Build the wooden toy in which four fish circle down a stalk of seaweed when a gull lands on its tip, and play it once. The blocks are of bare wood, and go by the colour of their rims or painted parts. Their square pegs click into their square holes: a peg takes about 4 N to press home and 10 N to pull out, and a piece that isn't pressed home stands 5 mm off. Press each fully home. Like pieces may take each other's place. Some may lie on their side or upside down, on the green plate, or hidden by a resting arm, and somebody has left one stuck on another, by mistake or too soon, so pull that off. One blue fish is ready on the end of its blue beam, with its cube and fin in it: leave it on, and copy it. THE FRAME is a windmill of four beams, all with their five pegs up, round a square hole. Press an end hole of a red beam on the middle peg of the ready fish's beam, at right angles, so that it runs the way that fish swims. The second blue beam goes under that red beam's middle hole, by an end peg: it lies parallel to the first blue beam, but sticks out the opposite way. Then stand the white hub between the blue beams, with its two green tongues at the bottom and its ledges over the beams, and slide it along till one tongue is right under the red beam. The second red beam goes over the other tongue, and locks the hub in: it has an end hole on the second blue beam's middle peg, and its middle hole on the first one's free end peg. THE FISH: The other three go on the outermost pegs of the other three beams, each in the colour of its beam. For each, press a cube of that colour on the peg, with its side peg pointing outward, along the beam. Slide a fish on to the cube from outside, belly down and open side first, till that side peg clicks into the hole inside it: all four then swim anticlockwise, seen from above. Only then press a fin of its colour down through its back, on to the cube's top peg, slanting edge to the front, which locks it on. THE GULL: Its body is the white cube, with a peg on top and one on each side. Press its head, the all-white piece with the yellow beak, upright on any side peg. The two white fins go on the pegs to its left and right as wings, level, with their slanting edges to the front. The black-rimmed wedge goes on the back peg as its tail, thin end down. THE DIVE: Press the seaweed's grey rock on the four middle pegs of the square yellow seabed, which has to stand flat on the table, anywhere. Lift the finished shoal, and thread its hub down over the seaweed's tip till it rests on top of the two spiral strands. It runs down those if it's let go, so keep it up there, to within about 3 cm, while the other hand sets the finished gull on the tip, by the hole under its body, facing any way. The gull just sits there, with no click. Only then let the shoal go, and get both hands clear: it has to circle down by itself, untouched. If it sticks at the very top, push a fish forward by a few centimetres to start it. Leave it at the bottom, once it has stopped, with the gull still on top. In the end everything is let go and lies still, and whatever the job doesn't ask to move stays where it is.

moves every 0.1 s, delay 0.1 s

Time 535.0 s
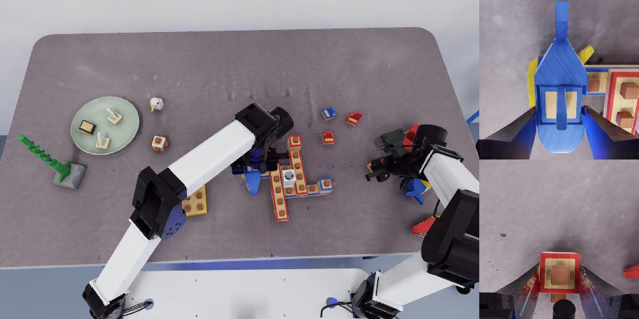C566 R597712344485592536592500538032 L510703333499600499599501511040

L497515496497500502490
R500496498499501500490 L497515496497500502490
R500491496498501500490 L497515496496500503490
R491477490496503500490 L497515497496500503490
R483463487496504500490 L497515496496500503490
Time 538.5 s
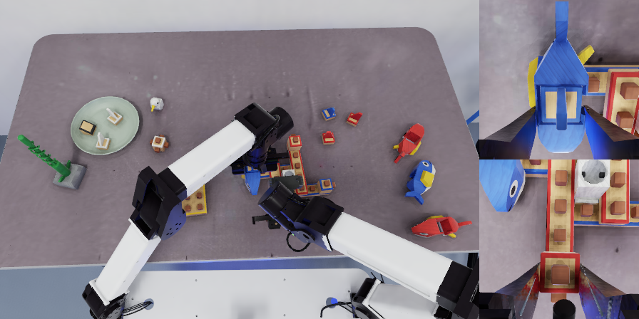C566 R529699308495592538599501512032 L510703333500600500599500511040

R500504499 L497515497496501503490
R500505500 L497515496496500503490
R500506500 L497515496497500503490
R499506500 L496515496497500503490
R499506501 L496515497497500503490
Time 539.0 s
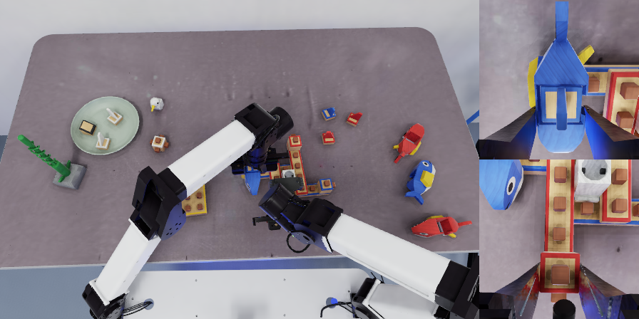C566 R529701308495592539599501512032 L510703333500600500599500511040

R500507499499500499490 L497515497496500503490
R501508497497499499490 L497515496496501503490
R502509494496499499490 L497515496497501503490
R502510491495499499490 L496515496497500503490
R503512489494499498490 L496515497497500503490
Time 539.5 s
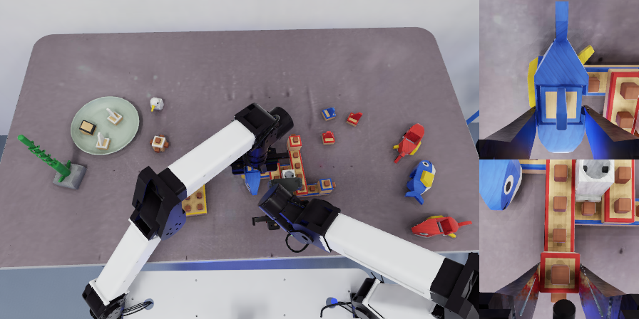C566 R529703308495592539599501511032 L510703333500600500599500511040

R504513487492498497490 L497515496496500503490
R505513487492498497490 L497515496496500503490
R505513486492498498490 L496515497496500503490
R505511486493499498490 L496515496497500503490
R505511486492499498490 L497515496497500503490
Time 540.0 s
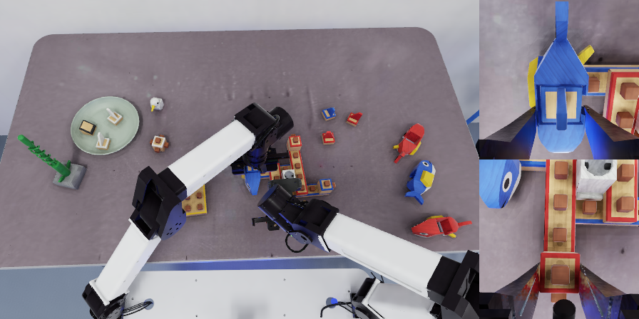C566 R529704308495592538599500512032 L510703333500600499599500511040

R505511487492499498490 L496515497496500503490
R505511486492498498490 L496515497496500503490
R505511486492498498490 L497515496497500503490
R504511486492498498490 L497515496497500503490
R504511486492499498490 L496515497496500503490
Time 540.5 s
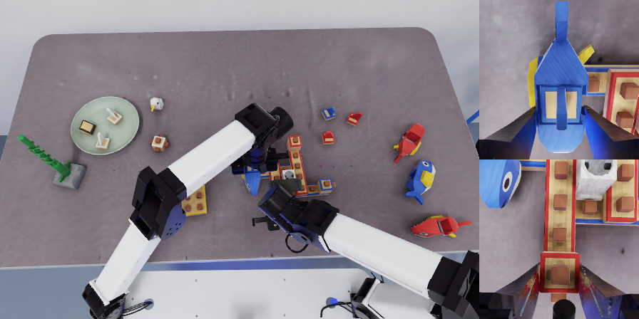C566 R529704308495592538599501512032 L510703333500600500599500511040

R505511486492499498490 L497515497496500503490
R502505494497499499490 L497515496497500503490
R499498502501500500490 L496515496497500502490
R499499501501500500518 L496515497497500503490
R500500500500500500518 L497515497496500503490
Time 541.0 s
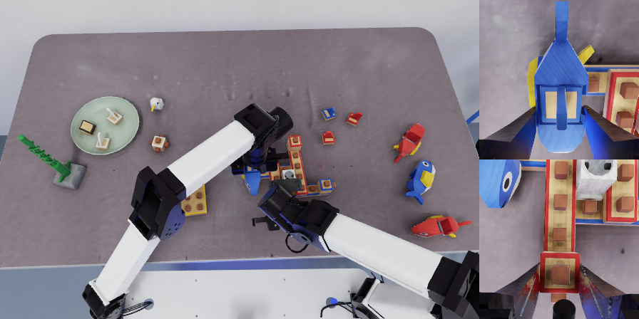C566 R529704308495592538599501512032 L510703333500600500599500511040

R501500500500500499515 L497515496496500503490
L497515496496500503490
L496515496496500503490
L496515496497500503490
L497515496497500503490
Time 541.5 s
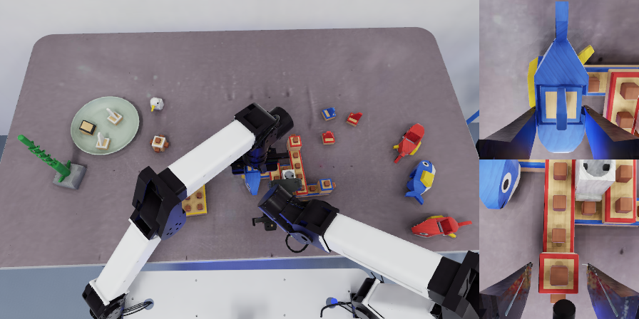C566 R529704308495592539599500512048 L510703333500600499599500511040

L497515497496500503490
L497515497496500503490
L496515496497500503490
L496515496497500502490
L497515497497500503490
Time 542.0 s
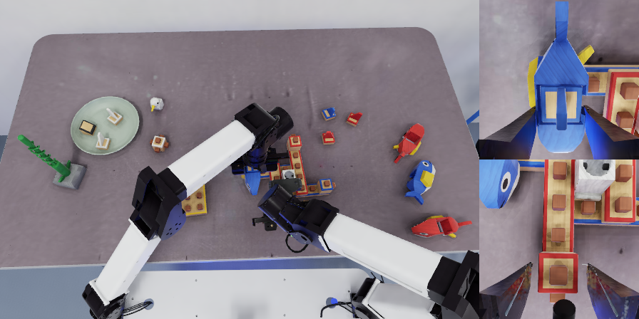C566 R529704308496592539599500512048 L510703333500600500599500511040

L497515497496500503490
L496515497496500503490
L497515496496500503490
L497515496496500503490
R501496497 L496515497497500503490
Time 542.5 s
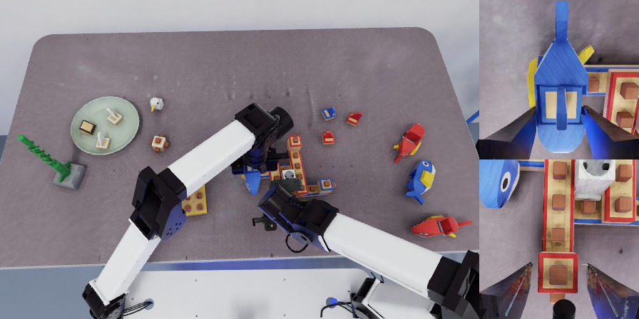C566 R529704308496592538599500512048 L510703333500600499599500511040

R502493494499500500500 L496515496497500503490
R506482493499502500500 L497515496497500503490
R509473492499504500500 L497515497496500503490
R523472503499512500517 L497515497496500503490
R537476514499519499517 L496515496497500503490
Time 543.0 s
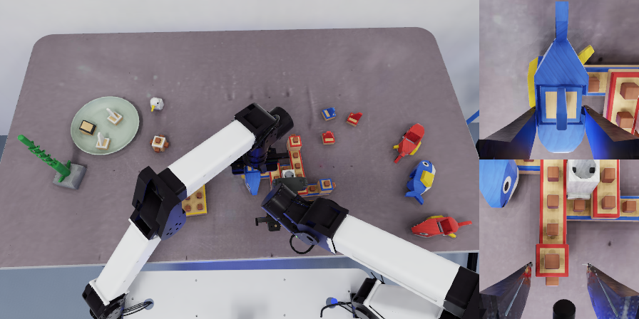C566 R531696306497592538600500508051 L510703333500600499599501511040

R554484523499527499510 L496515496497500502490
R562489527500531500500 L497515496497500503490
R569495522500533500500 L497515497496500503490
R570497517500533500500 L497515497496500503490
R571499508500533500500 L497515496496500503490
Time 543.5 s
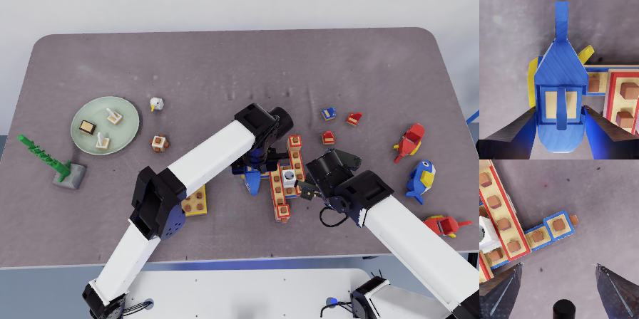C566 R559690317514593534593500462064 L510703333500600500599500511040

R572500502500533500500 L497515496497500503490
R571502493501533500500 L496515496497500503490
R571504486500534501500 L497515497496500503490
R568506478501534501500 L497515497496500503490
R565507473501533500500 L496515496497500503490
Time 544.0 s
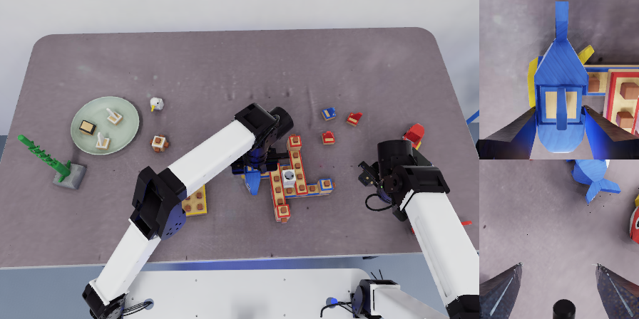C566 R594691315531593521558499418064 L510703333500600499599501511040

R557510468501531500500 L496515496497500502490
R552512466502530500500 L497515497497500503490
R536511472502522500500 L497515497496500503490
R522508481502515500500 L497515497496500503490
R509504492502507500500 L497515496496500503490
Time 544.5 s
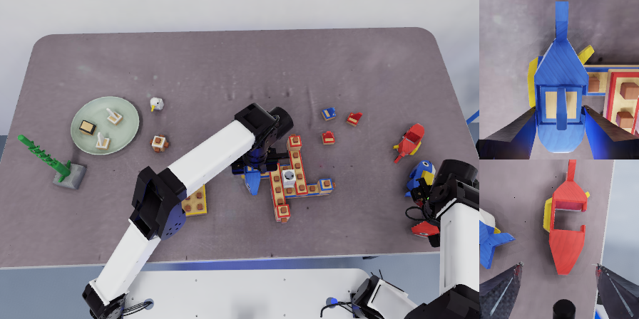C566 R618696300538593504515498401064 L510703333500600499599500511040

R503501499501503501500 L496515496497500503490
L497515496497500503490
L497515497496500503490
L497515497496500503490
L497515496497500503490
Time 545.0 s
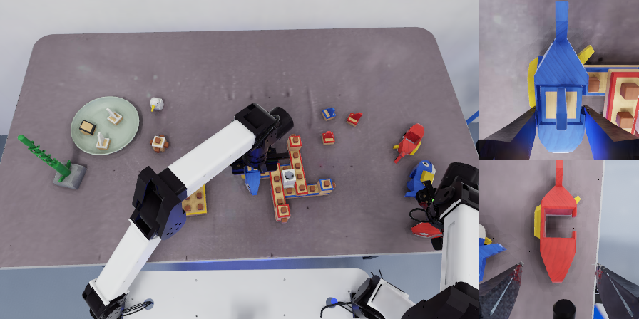C566 R620697299538593503511499401064 L510703333499600499599501511040

L496515496497500502490
L497515497497500502490
L497515497496500503490
L497515497496500503490
L497515496496500503490
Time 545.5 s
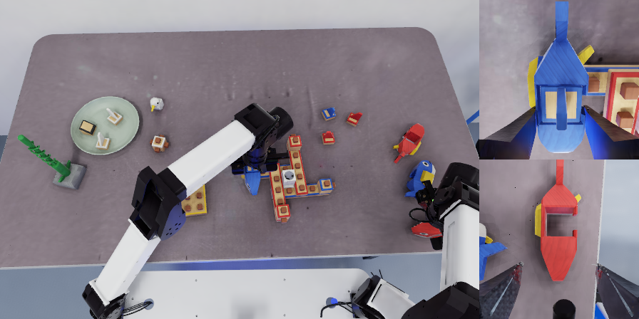C566 R619697299537593503511499401064 L510703333500600499599500511040

L496515496497500503490
L497515496497500503490
L497515497496500503490
L497515497496500503490
L497515496497500503490
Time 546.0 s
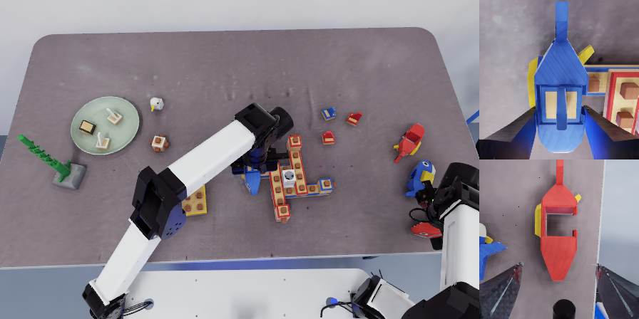C566 R619697299537593503511499401064 L510703333500600499599501511040

L496515496497500502490
L497515497497500503490
L497515497496500503490
L497515496496500503490
R503505501501499499500 L496515496497500503490
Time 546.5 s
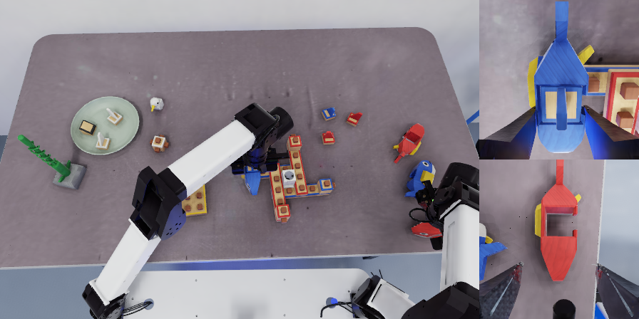C566 R619697299537593503511499401064 L510703333500600499599500511040

R506509503 L497515497497500503490
R509518504502499499500 L497515497496500503490
R512525504 L497515496496500503490
R511525503 L497515496497500503490
R510521503 L496515496497500503490
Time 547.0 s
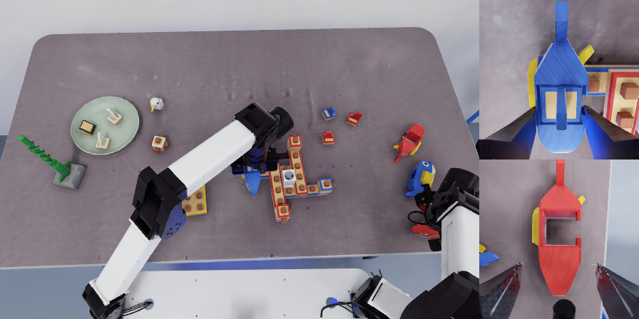C566 R622704299537593505510501401064 L510703333500600499599501511040

R507514502 L497515497497500503490
R504510501499499499500 L497515497496500503490
R502505501499499500460 L496515497496500503490
R501503499499499500460 L496515496497500503490
R501501499500499499460 L497515496497500502490
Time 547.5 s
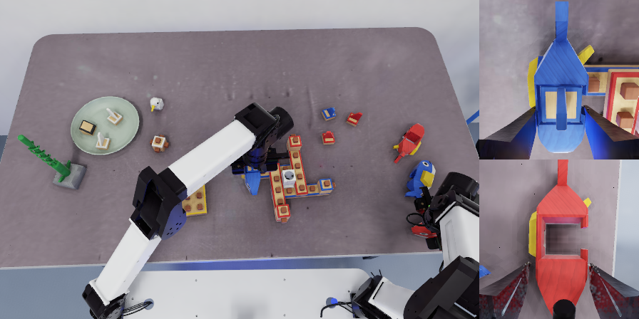C566 R624709300537593505511501401046 L510703333500600499599501511040

R501501499500499499461 L497515497497500503490
R501501500500500500461 L497515497496500503490
R501501500499500500461 L496515497496500503490
L496515496497500503490
L497515496497500503490
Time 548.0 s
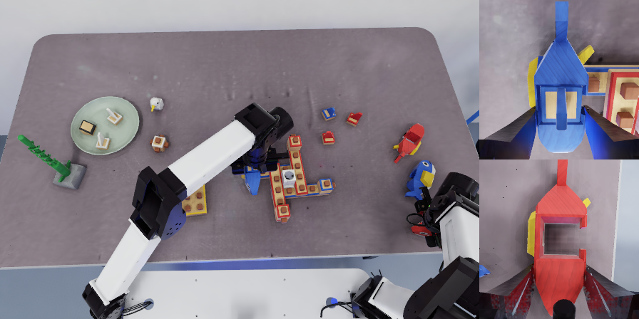C566 R624709300537593505511501401040 L510703333500600499599500511040

L497515497496500503490
L497515497496500503490
L496515496497500503490
L496515496497500502490
L497515497497500503490
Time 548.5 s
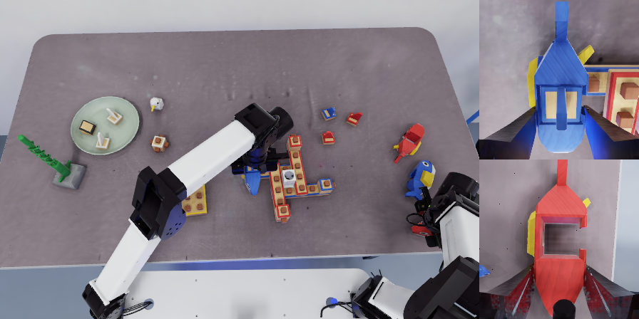C566 R624709300537593505511501401040 L510703333500600500599500511040

L497515497496500503490
L497515497496500503490
L497515497496500503490
L497515496497500503490
L496515496497500502490
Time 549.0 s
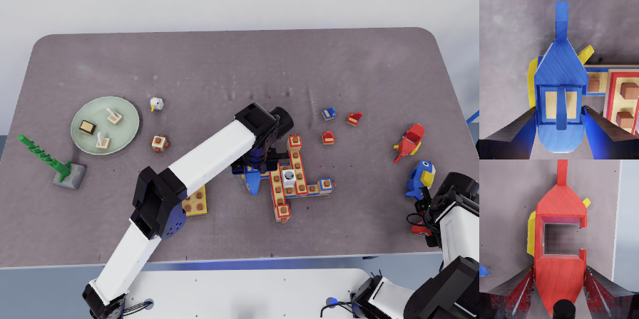C566 R624709300537593505511501401040 L510703333499600499599501511040

L497515497497500503490
L497515497496500503490
L497515497496500503490
L497515496497500503490
L497515496497500503490
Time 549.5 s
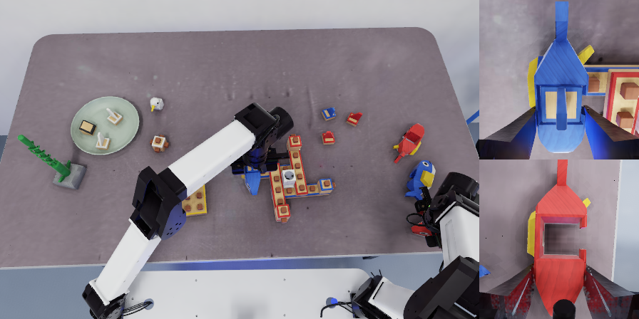C566 R624709300537593505511501401040 L510703333500600499599501511040

R499496498499499500490 L497515497497500503490
R498491496498499501490 L497515497497500503490
R490476495496491503490 L496515497497500503490
R482463496496483504490 L496515497497500503490
R467456497494467506490 L497515497496500503490
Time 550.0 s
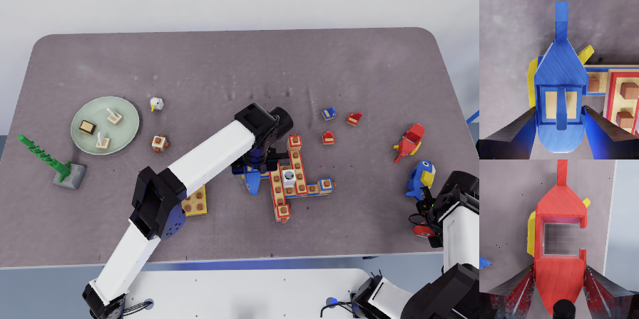C566 R623704299536593505517498401040 L510703333500600500599500511040

R454456496492455507490 L497515497496500503490
R447461496492447507490 L496515496497500503490
R445466496493445507490 L497515496497500502490
R444475496494444507490 L497515497497500503490
R445480496495444506490 L497515497496500503490
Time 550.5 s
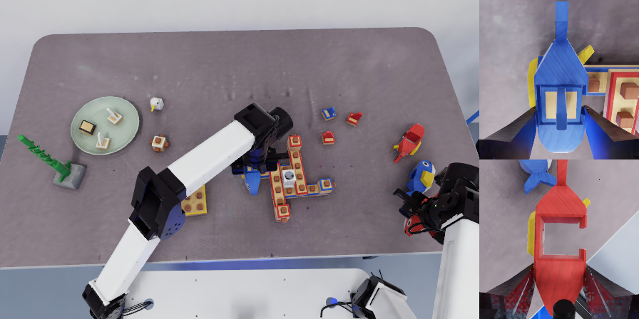C566 R603685299519597517578495438040 L510703333500600500599500511040

R445485496497443505490 L496515497496500503490
R445487497498443505490 L497515496497500503490
R444490497499444505490 L497515496497500503490
R444491497500444506490 L496515497497500503490
R444494497502444506490 L497515497496500503490
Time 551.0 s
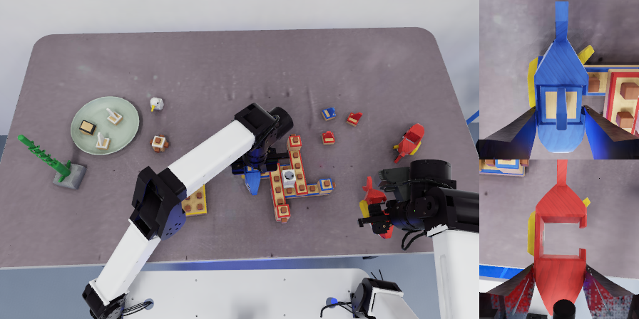C566 R578679298496598519597499522040 L510703333500600500599500511040

R443496497503444507490 L497515497496500503490
R443501498504444508490 L496515496497500503490
R442505499505444509490 L497515496497500502490
R442515498506444510490 L497515497497500503490
R442522497506445510490 L497515497496500503490
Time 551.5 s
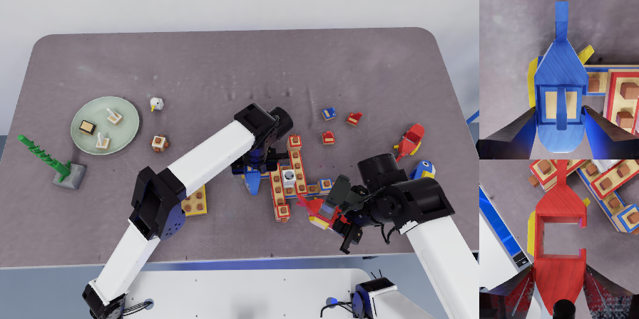C566 R553681298475596509544504590040 L510703333500600500599500511040

R452528497505456509490 L497515496496500503490
R462531498504466509490 L497515496497500503490
R477529499501481506490 L497515497497500503490
R487525501500491505490 L497515497497500503490
R493516501499497504490 L497515496496500503490
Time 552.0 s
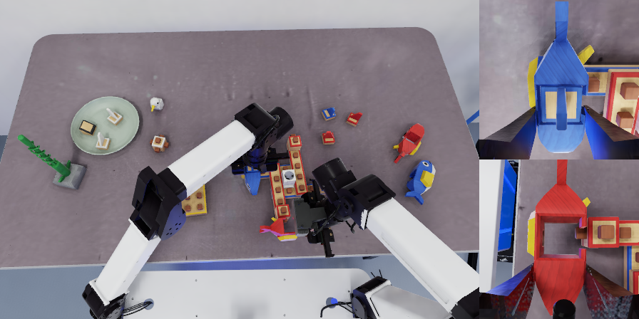C566 R538697297466594496491501600040 L510703333500600499599500511040

R495510500498499503490 L497515496496500503490
R495502498498499503490 L497515496497500503490
R495499497498499503490 L496515497497500502490
R495497496499499503490 L496515497497500503490
R495497496498500503490 L497515497496500503490
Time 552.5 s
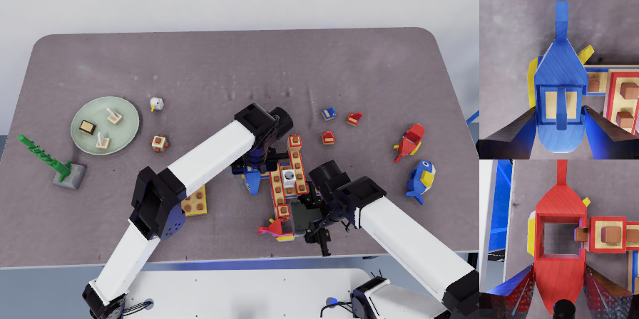C566 R537701298466594496489501599040 L510703333500600500599500511040

R496497497498500503490 L497515497496500503490
R496497497498500503490 L497515496497500503490
R497497497 L497515496497500503490
R498498498 L497515497497500503490
R499498499 L496515497496500503490
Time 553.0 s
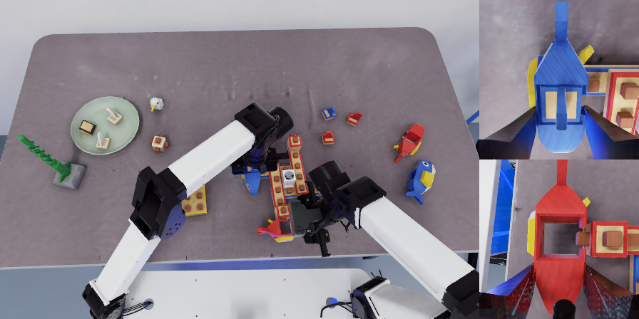C566 R536701298464593494489502599040 L510703333500600499599500511040

L496515497496500503490
L497515496497500503490
L497515496497500503490
L496515497497500503490
R500500501 L497515497497500503490
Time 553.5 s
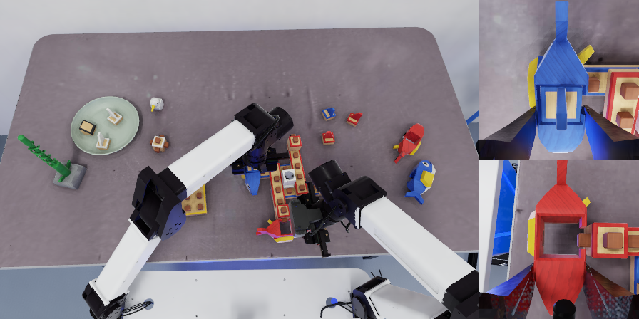C566 R536701297464593494488502599040 L510703333500600499599500511040

R501501502 L497515497497500503490
R500501503 L497515496496500503490
R500501505 L497515497496500503490
R499501507 L496515497497500503490
R499501507 L496515496497500502490
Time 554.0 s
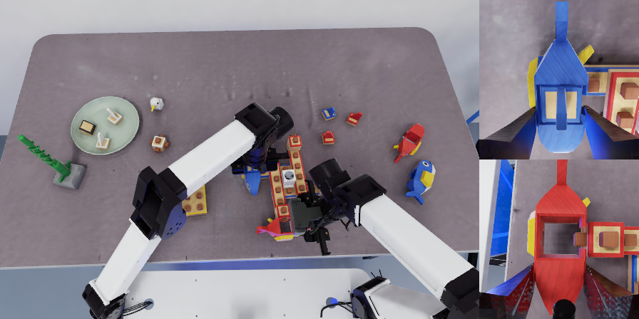C566 R536700298464593494489502599040 L510703333499600499599501511040

R499500510 L497515497497500503490
R498500512501499500490 L497515497496500503490
R498501514 L497515496496500503490
R499501514 L497515496497500503490
R499501512 L497515497497500503490
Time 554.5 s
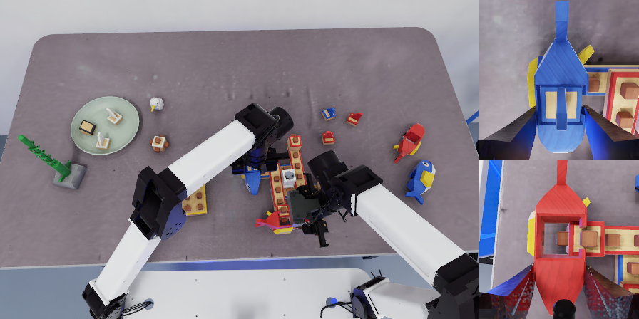C566 R536700303464593494489502599040 L510703333500600499599500511040

R499501508 L497515497497500503490
R499501507501500500490 L497515497497500503490
R499501508 L497515497497500503490
R499501511503500500490 L496515497497500503490
R499499516506501500490 L497515496497500503490
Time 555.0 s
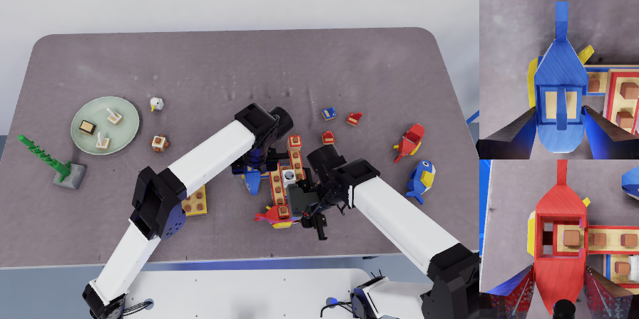C566 R535701306464593494489502599040 L510703333500600499599500511040

R499497521508502500490 L497515497496500503490
R499496527511502500490 L497515497496501503490
R498495531513503501490 L496515496496501503490
R497494536515503501490 L497515496497501503490
R497494538516503501490 L497515496497501503490
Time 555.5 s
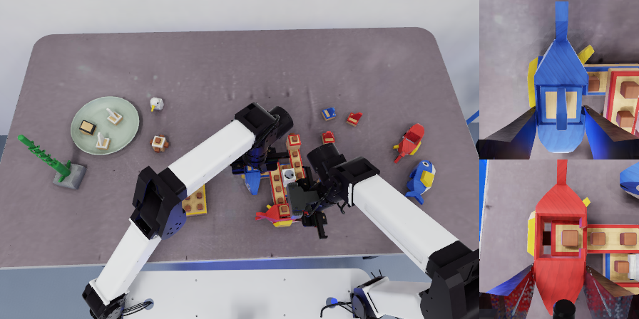C566 R536701307465593494488502599040 L510703334500600499599500513040

R497493540516504501490 L497515496497501503490
R497493539516504501490 L497515495496502503490
R497493537516504501490 L497515494496502502490
R497493535515504501490 L498515492495502502490
R497493535515504501490 L498515492495502503490
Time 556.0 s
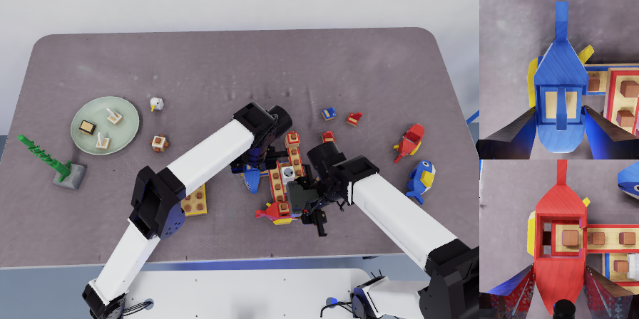C566 R536701309465593495488500599040 L509703335500600501599500513040

R497493534515504501490 L499515492495502503490
R498494534515504501490 L498515492495502503490
R498494534514504501490 L498515492495502503490
R497493534515504501490 L498515492495502503490
R497493537515504501490 L498515492495502503490
R498492540516504501490 L498515492495502503490
R498491546518503501490 L498515492495502502490
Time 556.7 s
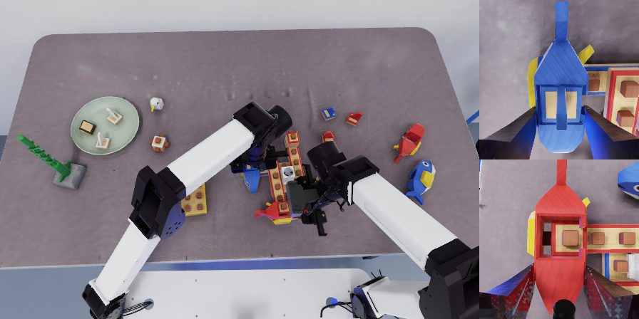C566 R536701309464593496488500599040 L509703335500600501599500514040

R498490550519503500490 L498515491495502503490
R498489550519504500490 L498515490494503503490
R498489548519505501490 L499515487493503503490
R499490545518505501490 L500515484492504502490
R499490544518505501490 L500515483492504502490
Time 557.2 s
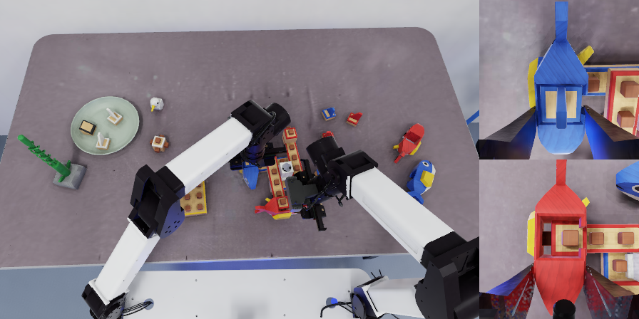C566 R535701312464593497486498599040 L508703338499600504599500516040

R499489543518505501490 L500515483492504502490
R499489543518505501490 L501515482491504503490
R499490542518505501490 L501515482491504503490
R498490542518506501490 L500515482491504502490
R498490542518506501490 L500515482491504502490
